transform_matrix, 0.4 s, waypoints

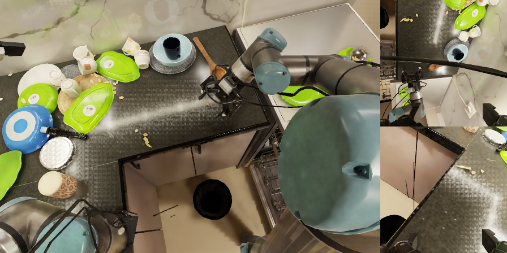R 462 7 85, -29 54 -79, 64 72 27, 88. L 320 302 560, 61 -39 -69, 76 55 36, 88. Camera 77 -10 771, 41 10 -91, 11 -99 -6
right matrix: -0.716 0.637 -0.285 0.462 0.427 0.723 0.544 0.007 0.553 0.268 -0.789 0.085; gripper: 0.088
left matrix: -0.235 0.759 0.608 0.320 0.739 0.545 -0.395 0.302 -0.631 0.356 -0.689 0.560; gripper: 0.088

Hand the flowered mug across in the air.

right matrix: -0.675 0.602 -0.426 0.404 0.414 0.787 0.457 0.077 0.611 0.132 -0.781 0.085
left matrix: -0.241 0.759 0.604 0.320 0.739 0.547 -0.393 0.302 -0.629 0.352 -0.693 0.560
